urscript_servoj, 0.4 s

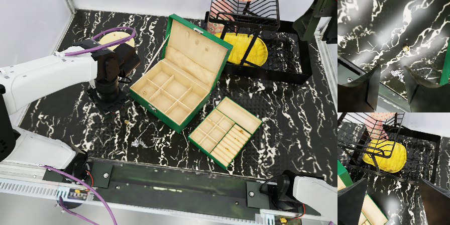R joints -2 62 75 -33 -14 -3, 337 -276 341, 92 21 -34, 21 -98 -3, 84. L joints -29 79 53 -67 -12 -75, 175 215 75, 7 21 -97, 73 -68 -10, 37. Camera -121 8 679, 47 6 -88, 12 -99 0
servoj([-0.0285, 1.0905, 1.3043, -0.5688, -0.2396, -0.0561]) # right
rq_move(0) # right
servoj([-0.5003, 1.3741, 0.9326, -1.1668, -0.2175, -1.3081]) # left
rq_move(142) # left

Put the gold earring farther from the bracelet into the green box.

servoj([-0.4917, 1.3876, 0.8570, -1.0038, -0.1597, -1.2707]) # left
rq_move(140) # left
